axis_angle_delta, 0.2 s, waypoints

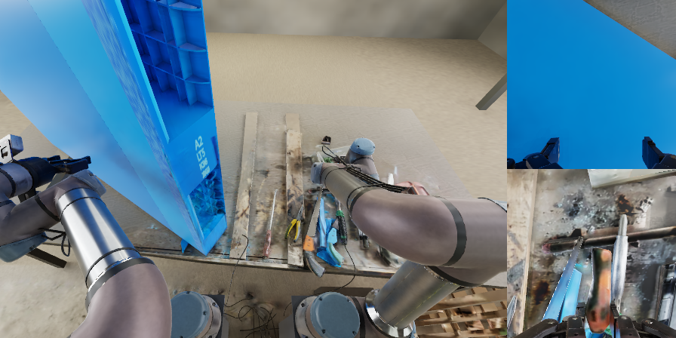R 494 -366 124, 0 0 -100, 0 -100 0, 28. L 382 579 465, 83 -1 -56, 2 100 0, 87. Camera -63 33 990, 62 -1 -78, 1 -100 2

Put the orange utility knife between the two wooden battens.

right position: 10.2 7.1 -0.7; rotation: 0.05 0.04 1.00 2.7; gripper: 0.0
left gripper: 8.7
